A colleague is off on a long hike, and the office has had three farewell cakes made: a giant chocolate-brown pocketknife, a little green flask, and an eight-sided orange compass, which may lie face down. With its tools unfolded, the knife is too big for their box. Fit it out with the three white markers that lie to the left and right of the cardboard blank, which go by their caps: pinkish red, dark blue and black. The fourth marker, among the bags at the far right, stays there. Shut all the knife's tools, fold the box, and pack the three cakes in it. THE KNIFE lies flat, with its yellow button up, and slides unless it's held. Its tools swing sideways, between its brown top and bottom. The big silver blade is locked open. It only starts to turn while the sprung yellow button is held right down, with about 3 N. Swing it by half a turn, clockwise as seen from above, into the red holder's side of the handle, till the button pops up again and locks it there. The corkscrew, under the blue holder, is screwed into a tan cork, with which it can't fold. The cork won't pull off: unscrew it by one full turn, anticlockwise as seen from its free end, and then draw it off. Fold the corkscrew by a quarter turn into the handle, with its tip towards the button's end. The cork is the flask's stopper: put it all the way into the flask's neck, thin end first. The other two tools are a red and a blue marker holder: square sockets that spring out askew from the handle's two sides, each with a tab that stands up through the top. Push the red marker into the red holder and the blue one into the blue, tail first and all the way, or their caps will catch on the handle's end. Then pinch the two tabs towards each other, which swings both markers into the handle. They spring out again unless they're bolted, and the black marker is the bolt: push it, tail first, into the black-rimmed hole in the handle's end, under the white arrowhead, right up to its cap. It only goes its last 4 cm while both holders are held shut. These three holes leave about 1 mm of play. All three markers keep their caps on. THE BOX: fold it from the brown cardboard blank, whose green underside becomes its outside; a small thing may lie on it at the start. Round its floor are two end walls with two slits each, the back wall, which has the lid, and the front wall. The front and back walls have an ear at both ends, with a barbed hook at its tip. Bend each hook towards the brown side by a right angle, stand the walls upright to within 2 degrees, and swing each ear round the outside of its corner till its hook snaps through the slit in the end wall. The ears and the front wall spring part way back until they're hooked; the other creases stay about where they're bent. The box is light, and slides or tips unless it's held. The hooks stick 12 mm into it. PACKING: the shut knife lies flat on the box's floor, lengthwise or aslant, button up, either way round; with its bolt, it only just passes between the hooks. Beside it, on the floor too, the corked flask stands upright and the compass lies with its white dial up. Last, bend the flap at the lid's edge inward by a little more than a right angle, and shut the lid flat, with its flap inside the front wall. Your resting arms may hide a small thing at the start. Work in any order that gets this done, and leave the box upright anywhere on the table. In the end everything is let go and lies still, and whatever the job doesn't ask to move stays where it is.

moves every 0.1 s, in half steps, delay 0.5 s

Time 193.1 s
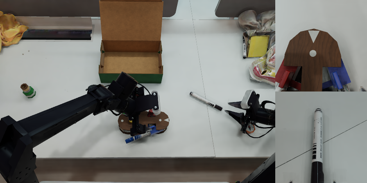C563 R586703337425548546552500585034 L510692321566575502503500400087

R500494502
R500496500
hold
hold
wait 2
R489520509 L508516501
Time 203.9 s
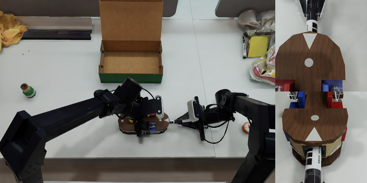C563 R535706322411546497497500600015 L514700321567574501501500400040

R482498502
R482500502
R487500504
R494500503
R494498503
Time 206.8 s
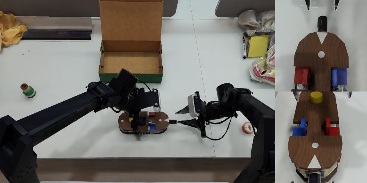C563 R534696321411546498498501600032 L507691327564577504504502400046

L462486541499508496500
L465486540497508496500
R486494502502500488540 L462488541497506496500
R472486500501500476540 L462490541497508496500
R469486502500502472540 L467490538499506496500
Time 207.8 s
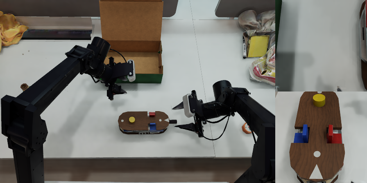C563 R529693321416554497496499600077 L486691353560580503503501400045

R471496504502504470500 L469490536497506496500
R487498504501506480500 L482490514497504494500
R483502506501506478500 L499488494497504492500
R475504505502504472500 L511484489499506492500
R469504504504504472500 L511482491499504492500
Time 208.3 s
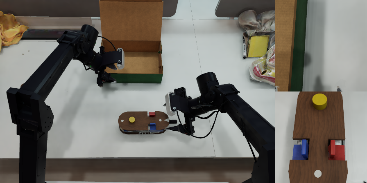C563 R521692321431573497495500600087 L476692367558582502501502400045

R489506507503506480500 L511482491499504492500
R493506507502506482500 L509484493497504492500
R489506507502504482500 L509484493497504492500
R487504506502502484500 L510486489497502492500
R489504507502504486500 L509484491499502492500
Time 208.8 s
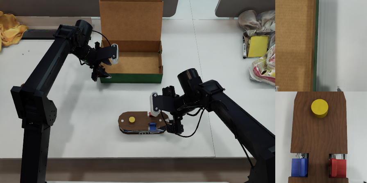C563 R514692320446584497495500600087 L473693370557582501501501400045

R491504507502504486500 L509480493501502490500
R489504507502504484500 L511476495501502490500
R491502507502504486500 L511476495501502490500
R497500508503504490500 L509476493501502492500
R503500508503504494500 L509478493499502492500
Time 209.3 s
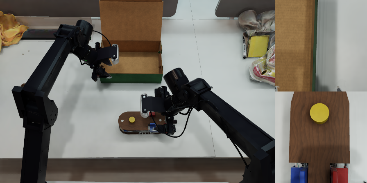C563 R511693320455589498496501600087 L473694369556583500500499400045

R503500508 L509476493499502492500
R503500508 L509476493499502492500
R503498508 L509482493499502492500
R503498508 L509484493499502492500
R503498508 L509484493499502492500
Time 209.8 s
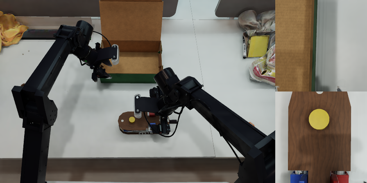C563 R509694320461592498497501600087 L473694370557582500501500400045

R503500508 L509484493499502492500
R503500508 L509482493499502492500
R501498506 L509482493499502492500
R501498506 L509482493499502492500
R501498506 L509482493499502492500
R501498506 L509482493499502492500
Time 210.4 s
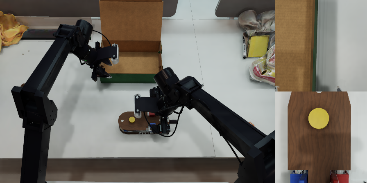C563 R509694320462592498497501600087 L473693370557582501501501400045

R501498506 L507484495501502492500
L504486497
L502492500
L502496500
L502496500
L502496500
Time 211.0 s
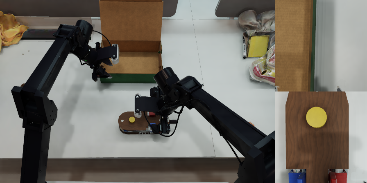C563 R509694321462593499498500600087 L474692369559581500500500400045

L500494500
L500494500
L502494500
L502494500
L500494500
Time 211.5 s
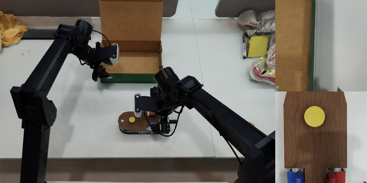C563 R509694321462593499498500600087 L474692369559581500500500400045

L502494500
R488522500 L502516500
R478544501502498500500 L502536502
R472560498 L501548504
R472558500 L501548504
R482534502 L501526504502502498460
R494514501 L501504506504502499460
L501498504502502498470
R501502496 L500502500500500500490
R501504496
R501504496
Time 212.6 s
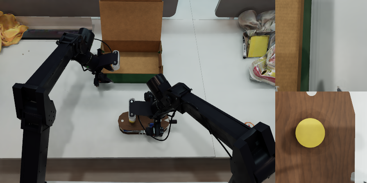C563 R504704321462593500497499600087 L474702368559581499500499400030

R501502496
R503502496500500500468
R503502496500500500468
R500502498500500500481
R502502500500500500482
R502502500500500500482
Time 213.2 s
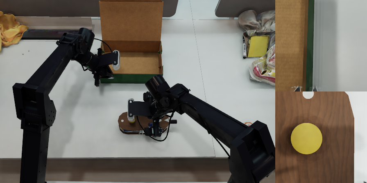C563 R504704322462593500497499600087 L474701369560580500499500400003

R500502500500500500482
R504472499
R510442499
R510426497
R512416504503498506490 L502502472
R520418505503498506490 L503502444
R524424503501498506490 L503502434
R533432506501496506490 L505502432
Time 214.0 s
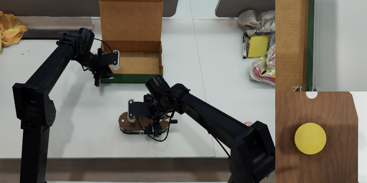C563 R505702320465594498498501600074 L474701369560580500499500400003

R543440510499496506490 L505502430
R545446510499496506490 L505502432
R522462503501494508490 L503502432
R499476496501494510490 L503502428
R485482492501494510490 L502502436
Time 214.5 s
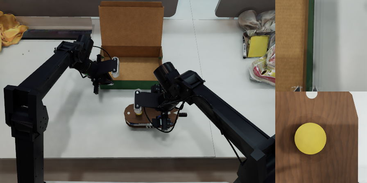C563 R512687323465594500499499600074 L474701358561580501499502400003

R485482494501496510490 L502502436
R487482494501496510490 L503500430
R487482494501496510490 L502500436
R487482494501496508490 L502500436
R488484496501496508490 L503500430
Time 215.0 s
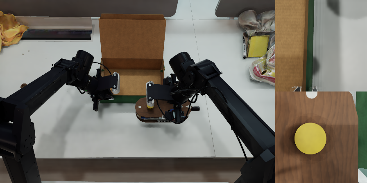C563 R520682325466594500499500600074 L476702342560580500499501400003

R488484496501496508490 L504500436
R488484496503498508490 L504500438
R488484496503498508490 L503500432498496502498
R488484498501498508490 L502500438
R488486498501496508490 L502500468
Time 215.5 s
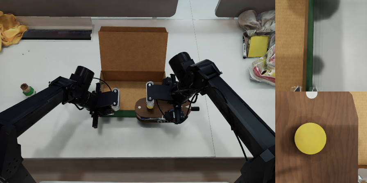C563 R519682325466594499499500600074 L476702327560580500499501400003

R488486496501496508490 L501500492
R488486496501498508490 L500500500498498502534
R488486496501498508490 L498500500498498502534
R488486496501498508490 L498500500498498502524
R488486496501498508490 L500500500498500502506
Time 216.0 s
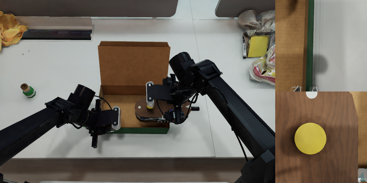C563 R519681325466594500499500600074 L477701312560580500499501400003

R488486496501498508490
R490488499501498508490
R490488499501498506490
R490488499501498506490 L500468502
R490488499501498506490 L500438500
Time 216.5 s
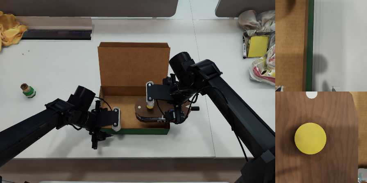C563 R519681325465594500499500600074 L477702311560580500500500400035

R490488499501498506490 L498422500
R490488499501498506490 L497454496
R490488499501498506490 L469484506497490506530
R492492497501498506490 L443498521497484510530
R496494499 L429496533498480512518
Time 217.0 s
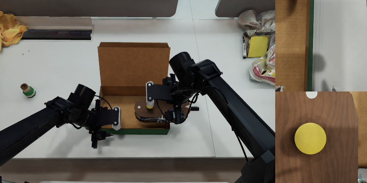C563 R519681325465594500499500600074 L478696312560580500499500400036

R473498508 L429494535500482512500
R451502518 L429494533500482512500
R436504524 L431496533498482514500
R440506528 L429498531498484514500
R442506529 L427500531496484514500
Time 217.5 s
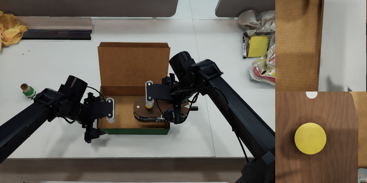C563 R518680325462593500498499600074 L469690315556583504508499400065

R444508529 L429498531496482514500
R444508527500506498490 L429500531496482514500
R444506527501506496490 L427500531496482512500
R444506527501504496490 L427502531496482512500
R469506518 L429502531494484511500
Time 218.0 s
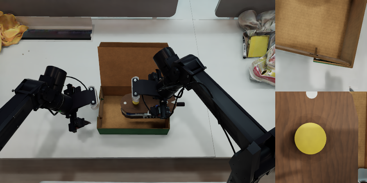C563 R504680329461592499496499600074 L453689324547587511523500403066

R495506507 L429504531494484513500
R506504503 L430506529494482513500
R505502507 L428506529494482513500
R505502509 L428506529492482511500
R505502509 L428508529492482511500
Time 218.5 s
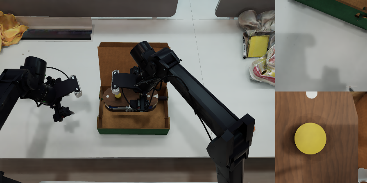C563 R490681334461592499497499600074 L436688332538591515538500408066

R505502507 L430508527492482511500
R505504507 L430510529492480511500
R505502507 L430510527490480511500
R505504507 L428510527490480511500
R505504507 L428510527490480511500
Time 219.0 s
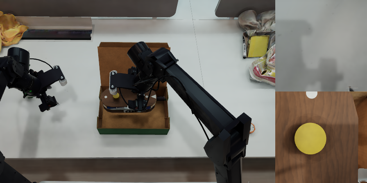C563 R490681334461592499497500600074 L420690340527595516552500414066

R505504507 L434510524491482509500
R505504507 L456506512493488505500
R505504507 L465504507493490505500
R503502506 L466504510493490505500
R501502504 L464506509493488505500
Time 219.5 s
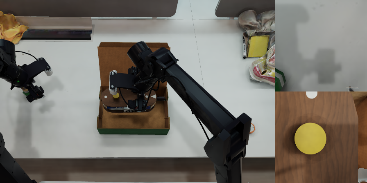C563 R490681334461592499497500600074 L405692348519597515563500422066

L471504506493490505500
L477502505496492503500
L481502504496494503500
L480502501496494503500
L482502502496494503500
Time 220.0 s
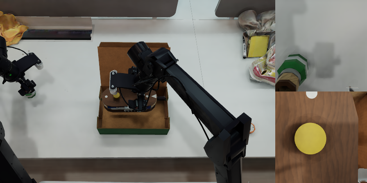C563 R491681334462593500497499600074 L395693352514598512570499428066

L482502500497494504500
L484502500497494504500
L488500500
L492500499
L495500495
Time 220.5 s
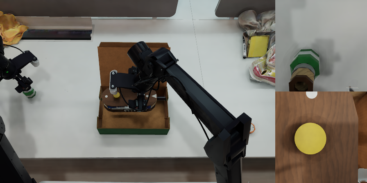C563 R491681335462593500498499600074 L390694355511599511573499432066

L495498495
L495500495
L497500496
L497500496
L497500496
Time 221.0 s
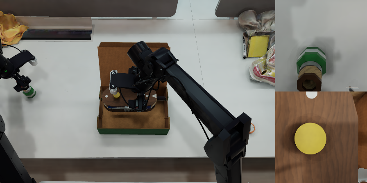C563 R491681335462593500498499600074 L389695355510599510574500433066

L496500497
L496498497
L496498497
L497500496
L497500496
L497500496
L497500496
L497500496
L497500496
L496500497
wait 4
R502510500500502500490 L498522500
R504522503500506500490 L498544498
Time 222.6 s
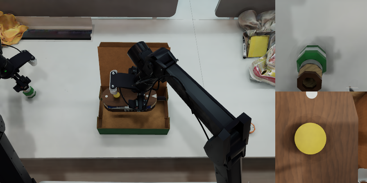C563 R491681335462593500498499600074 L388695355509599510575500434066

R504538501 L498556500500498500500
R502544502 L497554506
R499548504 L495554507502496500500
R497548504 L495558505
R497548504 L497536504
R497550504 L499514504
R497536504 L499500504504500501460
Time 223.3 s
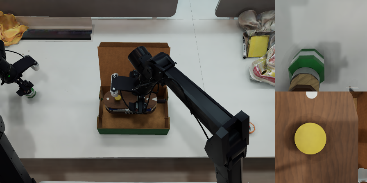C563 R491689335463593500500500600074 L388704354510599509575498434066

R497524504 L500498502502500500460
R500514502 L500466502502500500473
R500514500 L500436502502500500486
R502514498 L502416500502500500486
R500510498 L502442498500500500486
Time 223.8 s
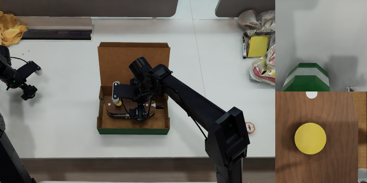C563 R491701335463593501500500600074 L388712354509599509576498436052

R500506498 L513448490500494500490
L524442483498488500490
L530426484502486500490
R500502498500498500514 L546442476502482500490
R500502498500498500506 L559466465500478500490
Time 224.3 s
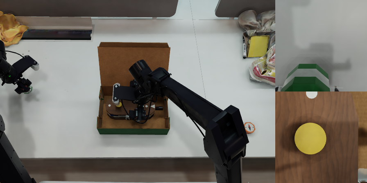C563 R491704335462593501501499600074 L387700355509599510577499436040

R502504498 L567478463500474500490
R509486493 L567486466502474500490
R511466491 L565490468502472500490
R515454492 L565496468502472500490
R513472492 L541496483504482501490
